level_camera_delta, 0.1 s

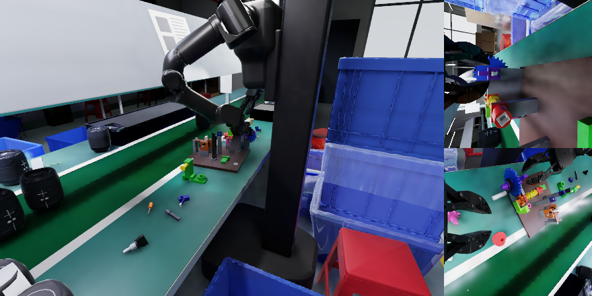R 145 342 1426, -44 82 -37, -64 1 77, 36. L 136 404 1193, 29 51 81, -94 0 33, 34. Camera 533, 0 38 92, 100 0 0

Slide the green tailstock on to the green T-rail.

R500500500500500500501 L500499501500500500522
